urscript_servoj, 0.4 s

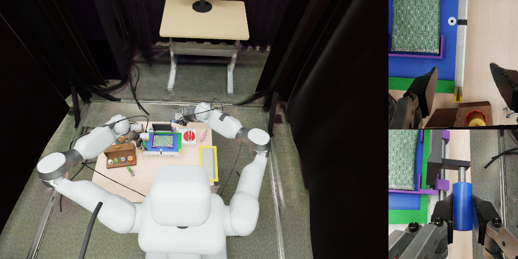R joints 25 68 -72 68 42 -20 -36, 644 87 192, 30 53 -79, 93 1 36, 20. L joints -35 -27 82 -95 -32 28 58, 468 266 165, 7 -26 -96, -99 -14 -3, 56. Camera -104 -27 1366, 51 0 -86, 3 -100 2
servoj([0.4335, 1.1936, -1.2570, 1.1844, 0.7272, -0.3443, -0.6227]) # right
rq_move(204) # right
servoj([-0.6159, -0.4664, 1.4390, -1.6583, -0.5655, 0.4909, 1.0059]) # left
rq_move(113) # left

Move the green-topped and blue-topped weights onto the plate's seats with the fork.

servoj([0.4098, 1.1423, -1.2183, 1.3013, 0.7381, -0.4303, -0.6368]) # right
rq_move(233) # right
servoj([-0.5910, -0.2364, 1.4444, -1.7438, -0.5973, 0.3778, 0.9653]) # left
rq_move(114) # left
